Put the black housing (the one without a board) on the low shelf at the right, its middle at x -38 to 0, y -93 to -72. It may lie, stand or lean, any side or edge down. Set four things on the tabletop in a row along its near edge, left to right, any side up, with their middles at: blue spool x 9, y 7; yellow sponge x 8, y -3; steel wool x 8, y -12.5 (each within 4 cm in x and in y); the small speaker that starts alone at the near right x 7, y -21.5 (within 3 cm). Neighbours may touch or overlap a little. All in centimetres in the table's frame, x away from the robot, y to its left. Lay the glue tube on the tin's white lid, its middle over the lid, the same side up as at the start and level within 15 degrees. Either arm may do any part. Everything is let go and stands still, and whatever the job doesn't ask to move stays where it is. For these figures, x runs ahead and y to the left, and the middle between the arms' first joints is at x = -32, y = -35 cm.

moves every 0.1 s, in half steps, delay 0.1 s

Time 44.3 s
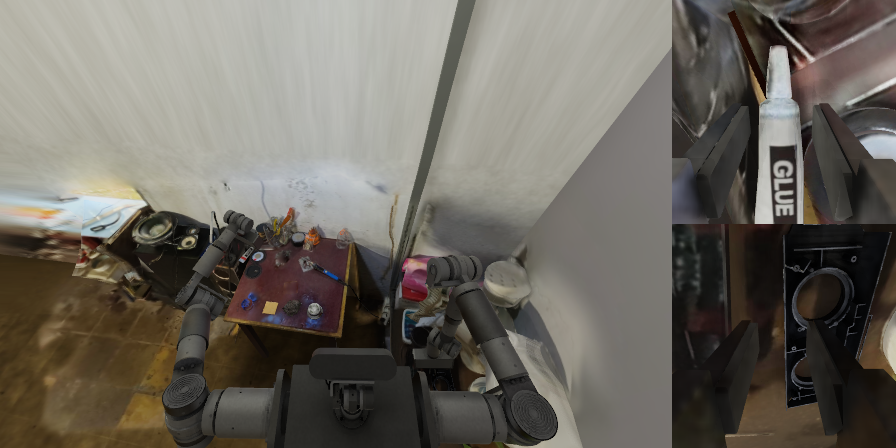C549 R593839327516597484598483496022e593689364 L389778452500596526588512455028e366723359

L505518502
L503510501
hold
hold
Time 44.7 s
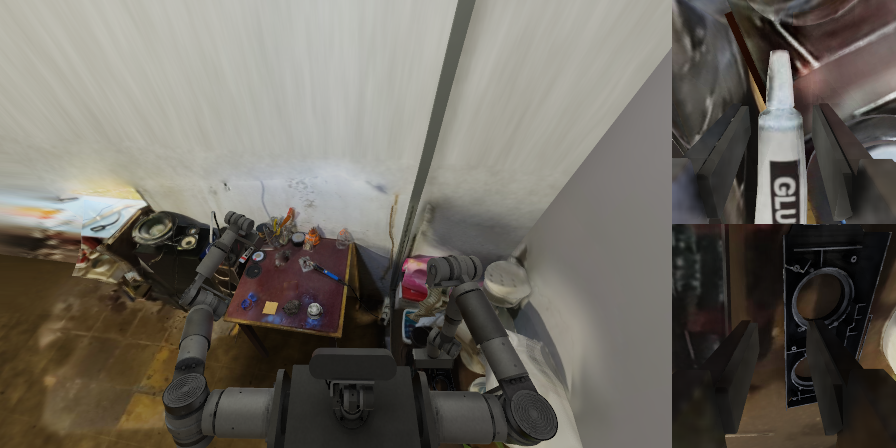C549 R593839327516597484598483496022e593689364 L389780453500596526588512455028e368726359

hold
L499506498498502496500
L498510496
L499506498
L499504498
L499504498
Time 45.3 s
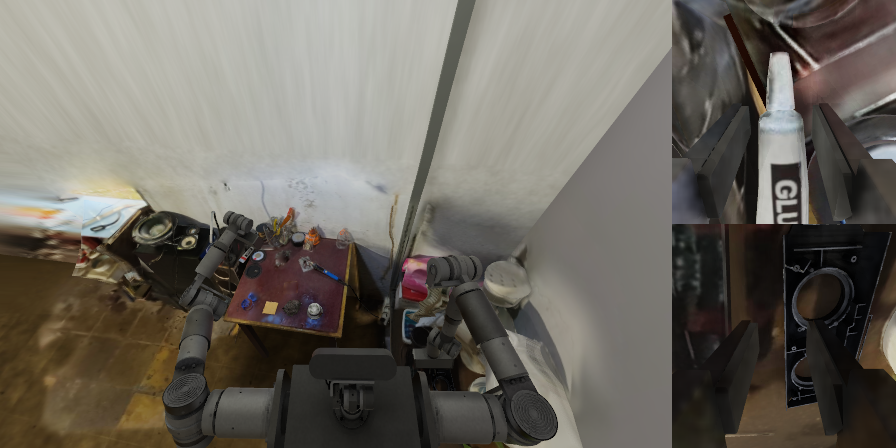C549 R593839327516597484598483496022e593689364 L390780453502596526588511454028e368726359

L499504498
L499504498
L499504498
L499506498
L499504498
L499504498
L499504498
L499504498
L499504498
L499504498
L497502495497500499495
L495498491497498499495
L494498494500500500489
L496502497500500500489
L497502499500500500490
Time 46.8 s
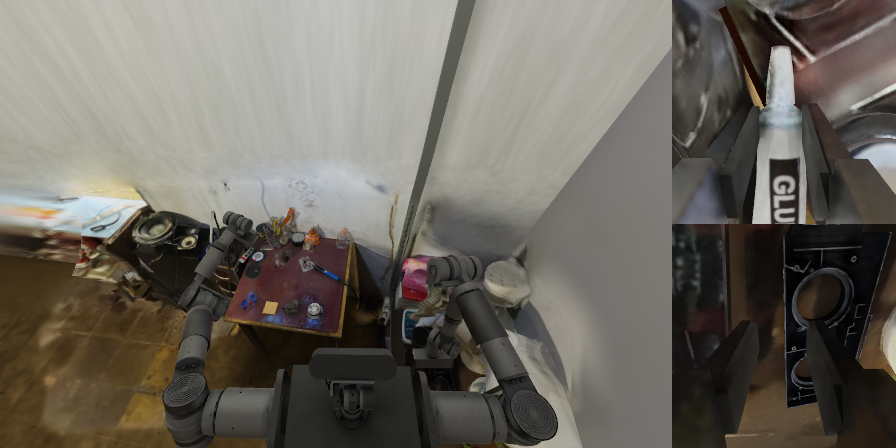C549 R593839327516597484598483496022e593689364 L389780452502597526588510454017e367726358

L500500500500500500492
L500502500500500500492
L500502500500500500495
L499500498500500500495
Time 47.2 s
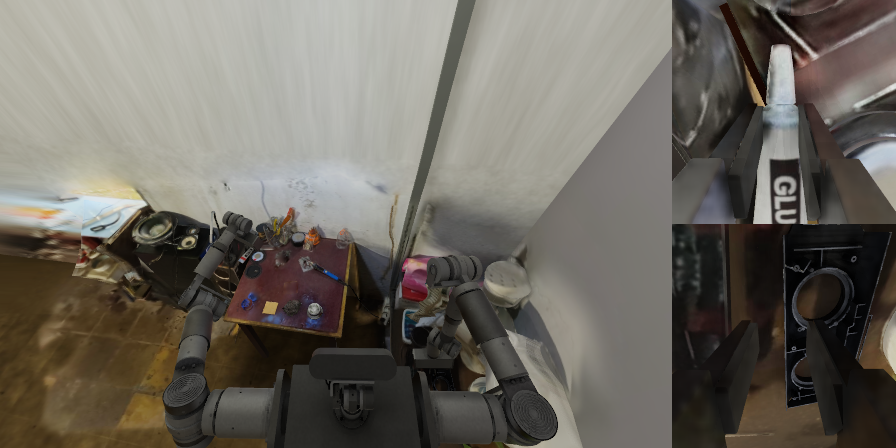C549 R593839327516597484598483496022e593689364 L389780452502597526588510454015e367726358

L500500500500500500505
hold
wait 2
L501488497
L502476495
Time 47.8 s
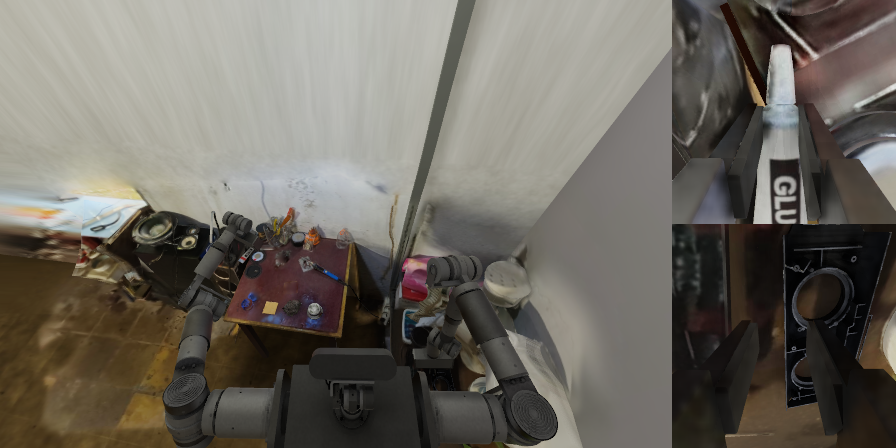C549 R593839327516597484598483496022e593689364 L389780452502597525588510454015e367726358

L516474483500494500500
L531476472500488500500
L546484458501484502500
L555494446501482502500
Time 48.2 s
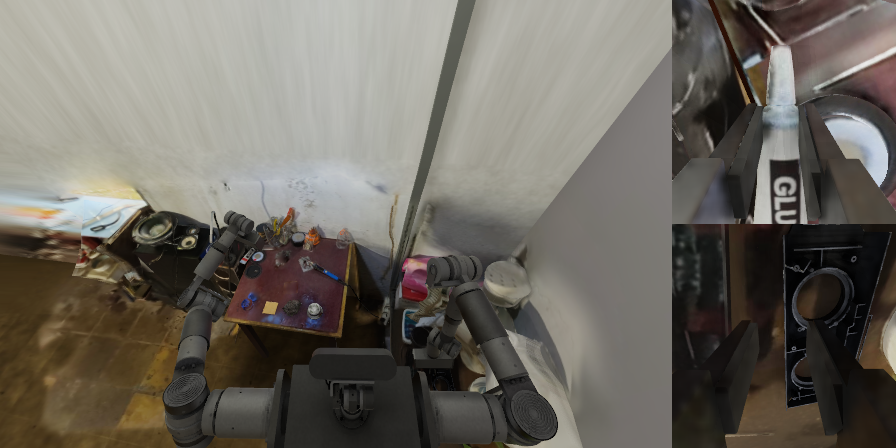C549 R593839327516597484598483496022e593689364 L395775446500597525592510463015e367728358

L565500443500482500500e519548492
L568502448500478500500e530546497
L583506465501476497500
L588506478502474499500
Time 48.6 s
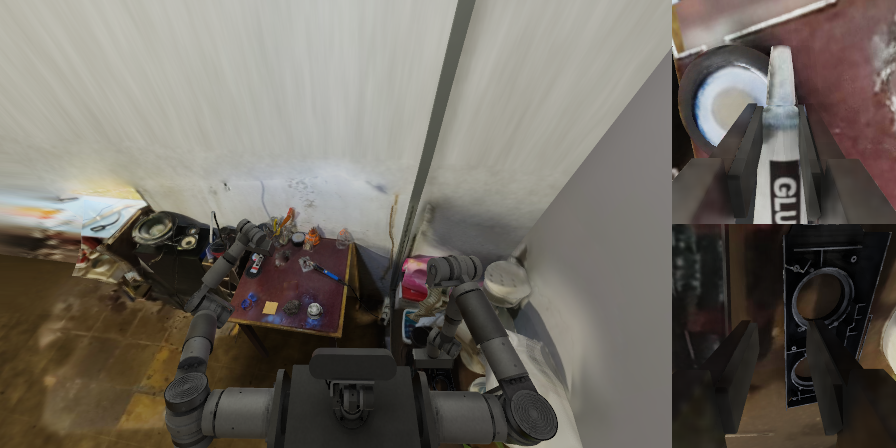C549 R593839327516597484598483496022e593689364 L406775436496597524597510478015e371735357

L596506492500470500500
L601506503500470500500
L588510503500476500500
L573510502500482500500
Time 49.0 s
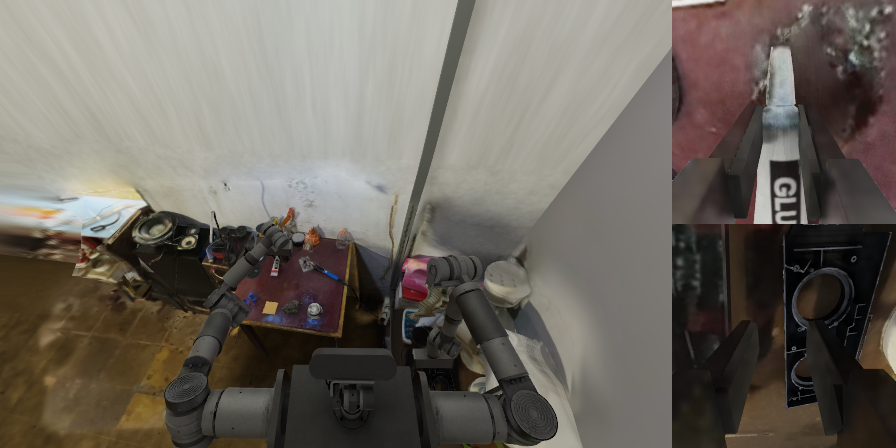C549 R593839327516597484598483496022e593689364 L424777435491597523600510500015e386737361

L539514502500490500500
L516516501
L502512499
L502504499
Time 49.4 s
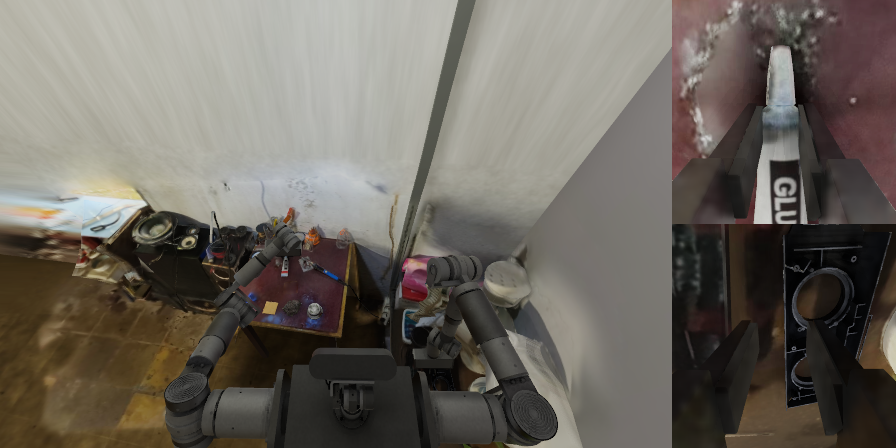C549 R593839327516597484598483496022e593689364 L431780435489597522599510506015e393737362

hold
hold
hold
L498498501500500500519
L500500500500500500519
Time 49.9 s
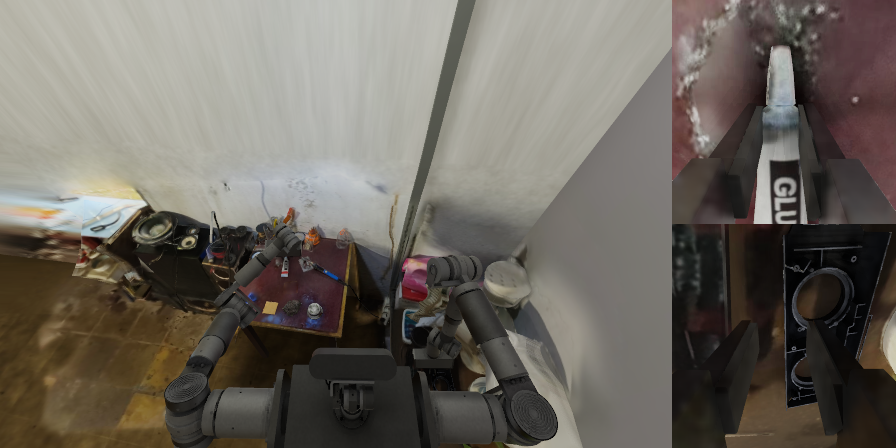C549 R593839327516597484598483496022e593689364 L431780435489597522599510506020e393738362

L500500500500500500507
hold
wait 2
L502490490511500499500
L501480481520500499500
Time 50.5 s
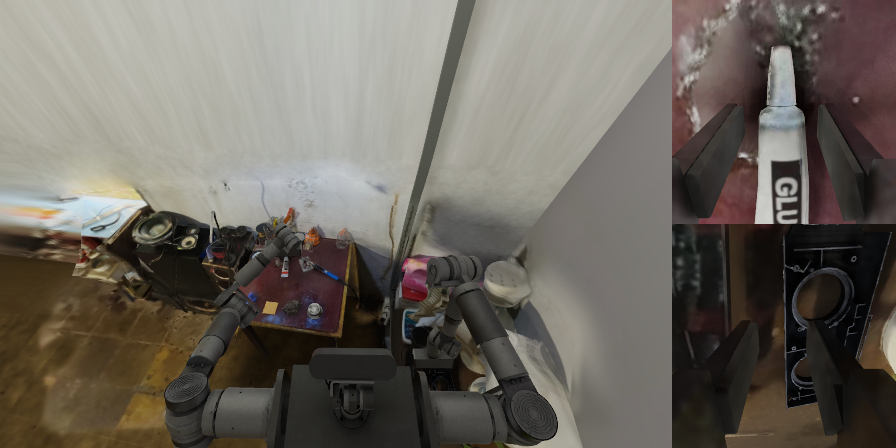C549 R593839327516597484598483496022e593689364 L431779435489597524599509507033e392739361

L503488458535502497507
L504492444547502495507
L504506435545504494500
L505510436543504495500
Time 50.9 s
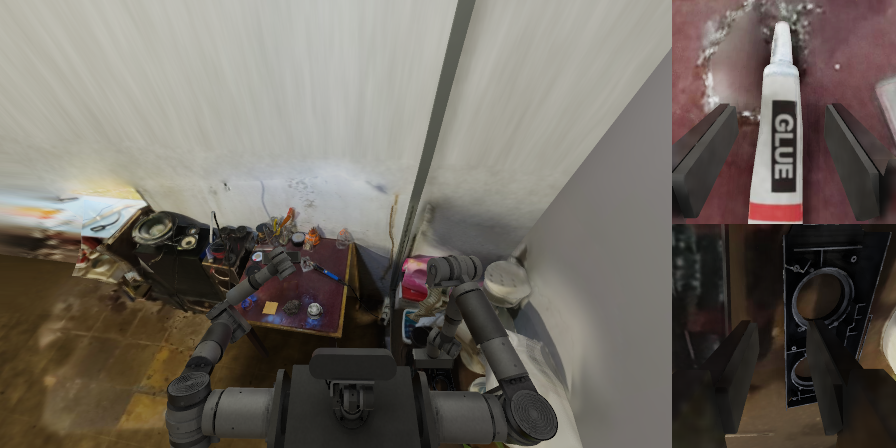C549 R593839327516597484598483496022e593689364 L432775427492586550599504509040e383752353

L503512451530504497500
L502514465517504498500e493556452
L499508485506500499500e506536472
L502510492
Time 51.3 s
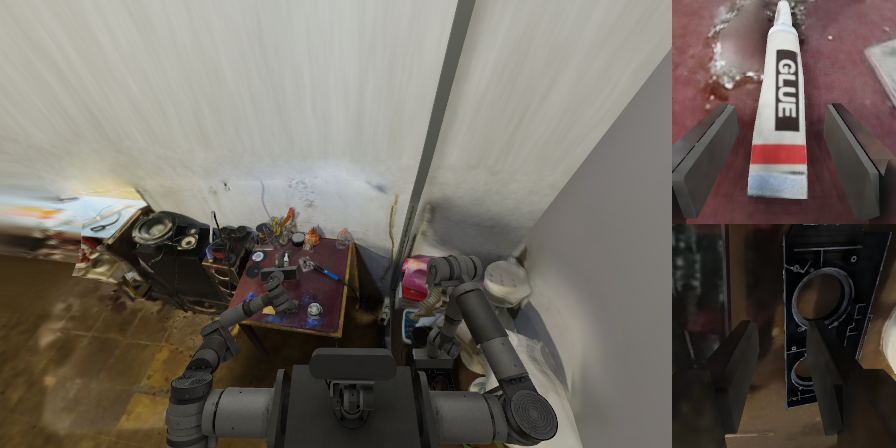C549 R593839327516597484598483496022e593689364 L433776419494574567600501508040e376763343

hold
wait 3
L498508501500502500500
L495516503500504500500
L493520504
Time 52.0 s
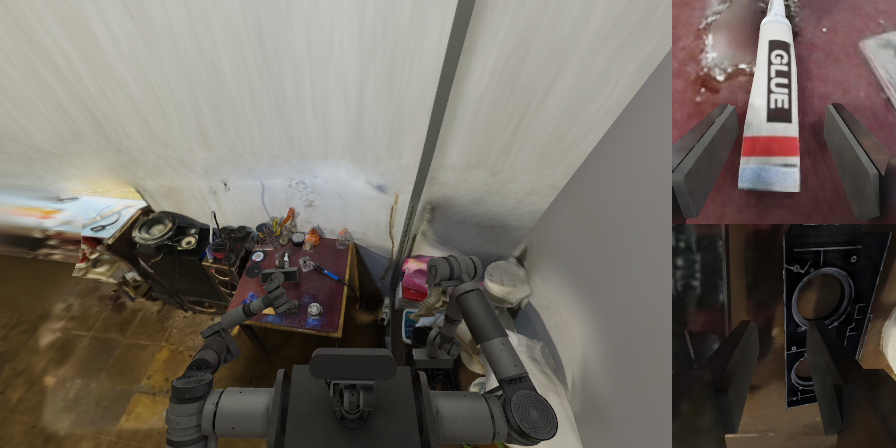C549 R593839327516597484598483496022e593689364 L433777419496574567600500507040e377765341

L495520503e508526477
L496512502500502500479e513524482
L504506498499500498479
L500502500500500500492
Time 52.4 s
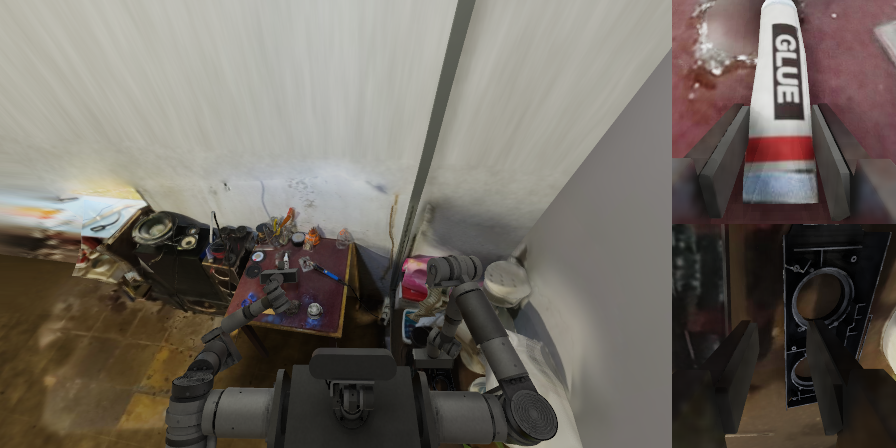C549 R593839327516597484598483496022e593689364 L432780419496574567600500505027e377768339

L500500500500500500493
L500500500500500500493
L500500500500500500493
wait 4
L502490504
L501482506500498500490
L504462516502494499490
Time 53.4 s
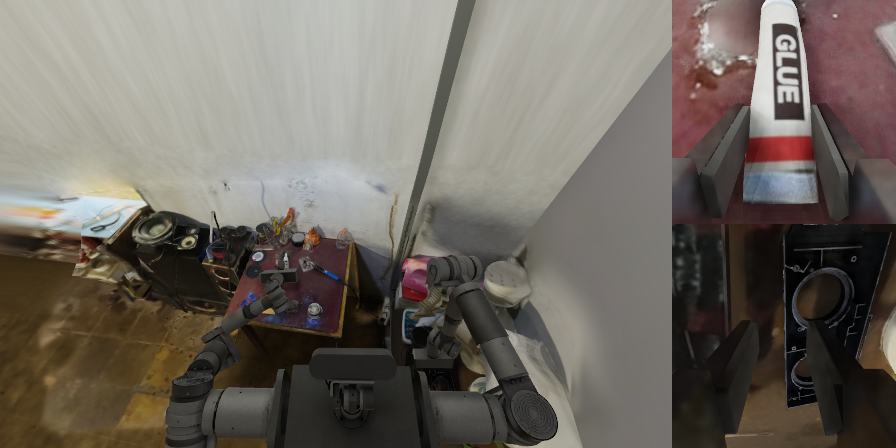C549 R593839327516597484598483496022e593689364 L432779419496574567600500506027e378768339

L507446521502492499504e545480533
L520448537502484499500e567476541
L532460548500478500490
L544474562500472500490
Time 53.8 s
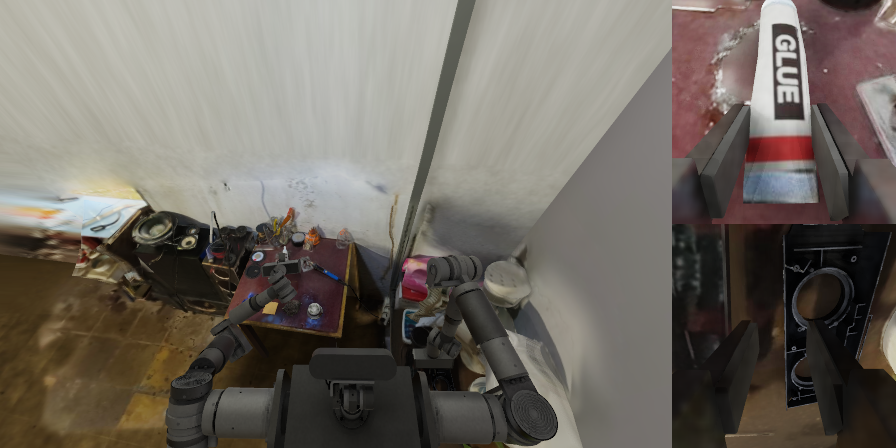C549 R593839327516597484598483496022e593689364 L434771425489574566599501516027e388764346

L551484570502466499504
L554490571502466499500
L553492569500466500490
L537498562500474500490
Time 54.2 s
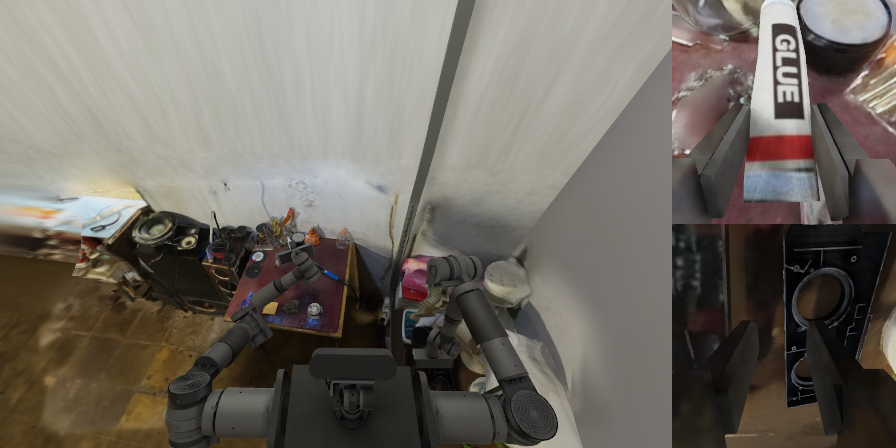C549 R593839327516597484598483496022e593689364 L442769440473574561592500540027e406755355

L522500554500484500504
L506504537500490500500
L501502524500494500490
L501500511e497480511
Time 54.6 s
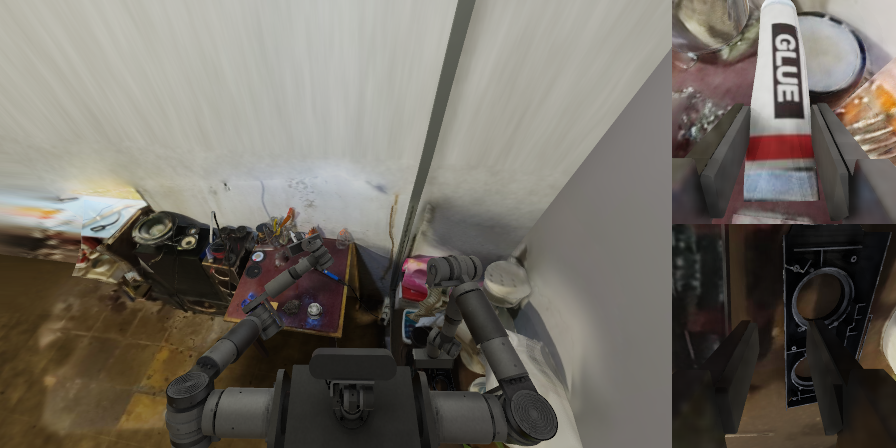C549 R593839327516597484598483496022e593689364 L446770449466574558586500550027e417747358

L499498503500498500504e491486509
L496496502
L498500501500500500490
hold
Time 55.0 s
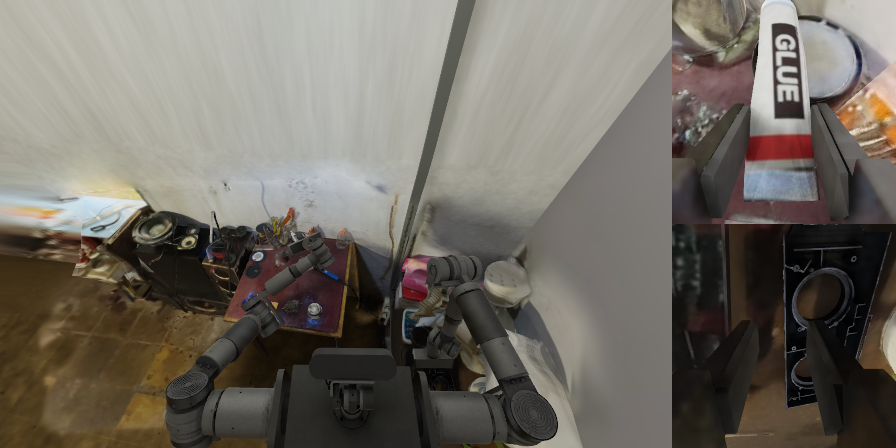C549 R593839327516597484598483496022e593689364 L446770450466574557586500551027e417744360

L500500500500500500504
hold
L500500500500500500490
L499506507
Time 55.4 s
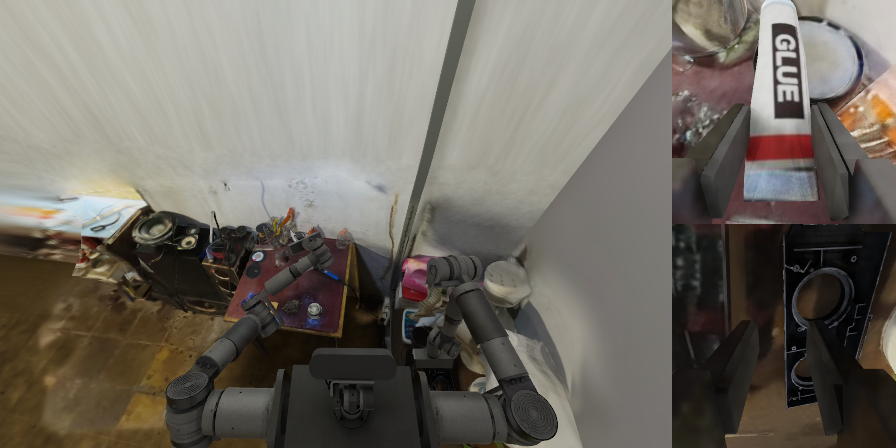C549 R593839327516597484598483496022e593689364 L446770450466574557586500551027e417744360

L499512512500500500504
L500514509
L501514506500500500490
L499508503500500500514
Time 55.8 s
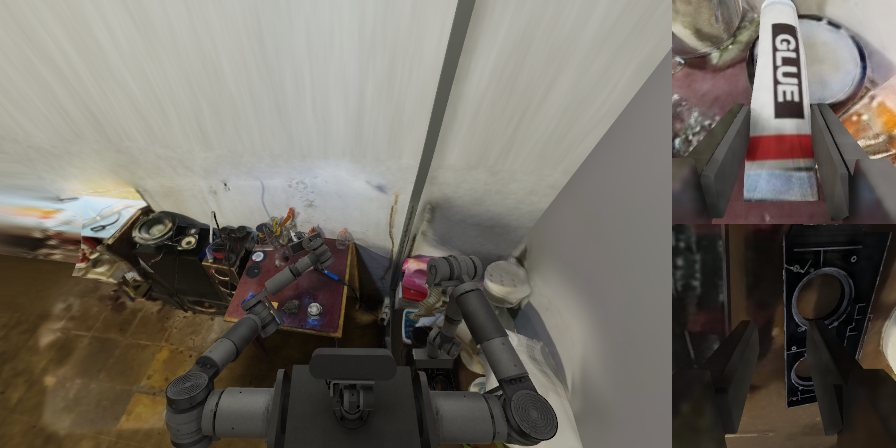C549 R593839327516597484598483496022e593689364 L446772452465574557586500551027e417744360

L498502501500500500511
hold
hold
hold
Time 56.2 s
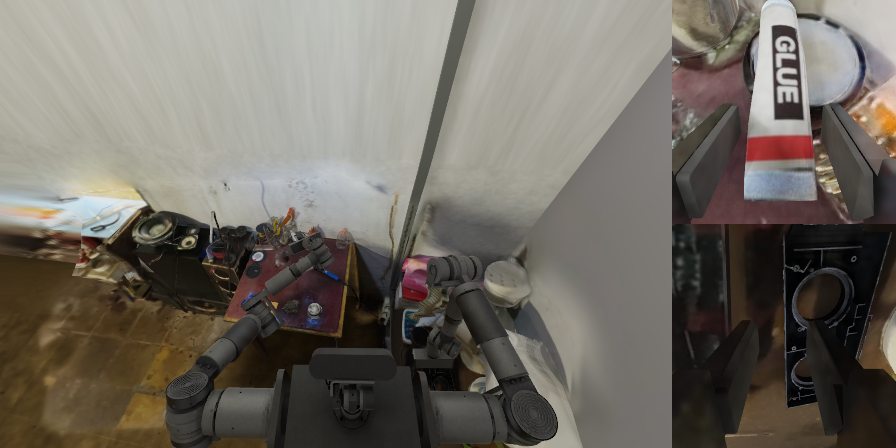C549 R593839327516597484598483496022e593689364 L446772453466574558586500551037e417744360

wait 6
L505492493
L509484486
L516470478
L521458471
L528444458
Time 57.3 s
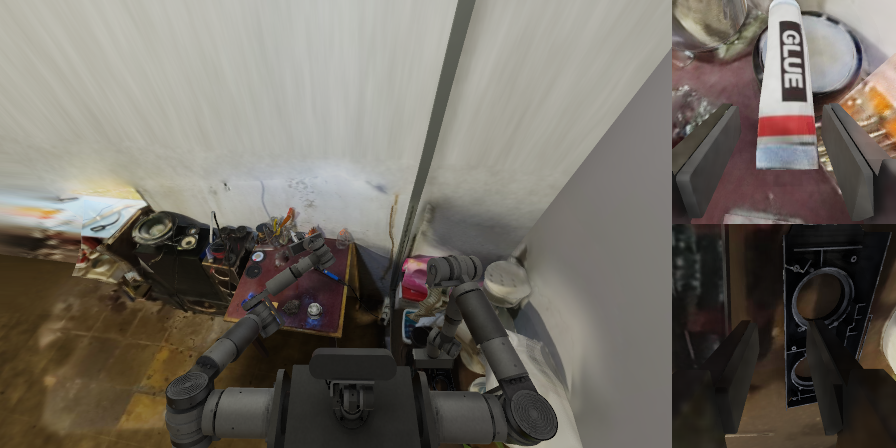C549 R593839327516597484598483496022e593689364 L447769449465574557586501552037e418744360

L534432448
L532442458e510472510
L525452466e506472511
L508470485
